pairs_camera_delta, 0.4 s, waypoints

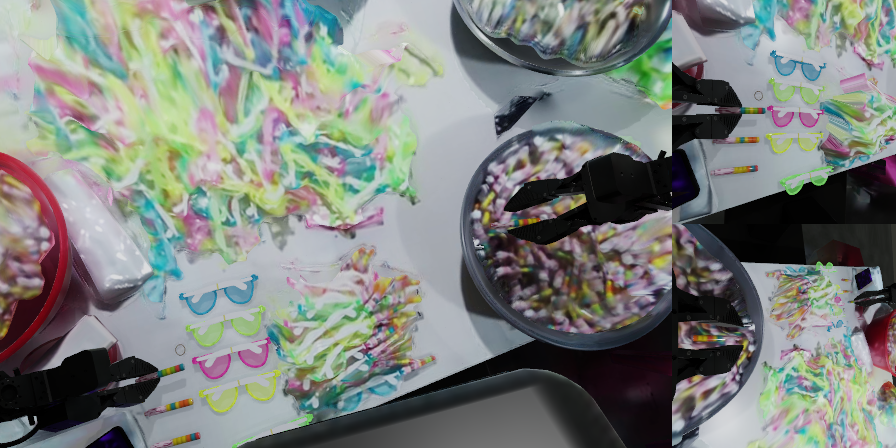R 262 -7 841, -60 24 76, -11 -97 23, 28. L -288 234 891, 42 8 90, 30 93 -22, 9. Camera 959, 0 -23 -97

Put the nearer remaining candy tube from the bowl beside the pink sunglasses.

R: position x=+20 y=-4 z=+6 rotation rx=-0.2 ry=+0.2 rz=+0.0 grip=+1 | L: position x=-2 y=+3 z=+11 rotation rx=+0.0 ry=+0.1 rz=+0.0 grip=-6
